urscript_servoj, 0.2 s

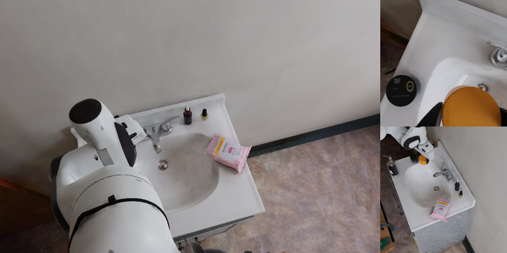R joints -8 3 19 -132 -2 139 38, 518 108 125, 4 2 -100, 34 -94 -1, 72. Camera 179 -40 894, 45 -12 -89, -30 -95 -2
servoj([-0.1376, 0.0466, 0.3360, -2.3104, -0.0344, 2.4326, 0.6644])
rq_move(38)

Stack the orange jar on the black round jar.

servoj([-0.0619, 0.0441, 0.4087, -2.3519, -0.0400, 2.5032, 0.6672])
rq_move(160)
